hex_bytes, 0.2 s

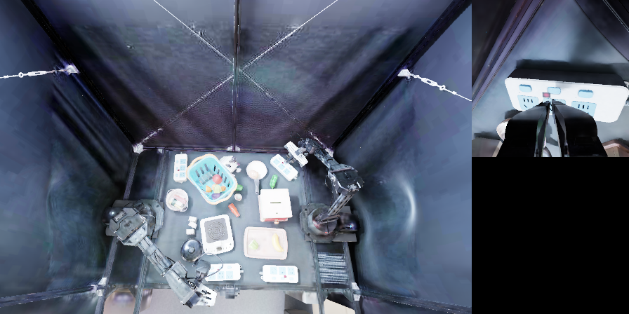R 326 1194 560, -33 95 -2, 62 19 -76, 0. L -120 1068 -99, 7 100 -6, -96 8 25, 62. Camera 1253, 2 90 44, 100 -2 0

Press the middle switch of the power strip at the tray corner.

7FB800807800800800FFF800800800800800800000
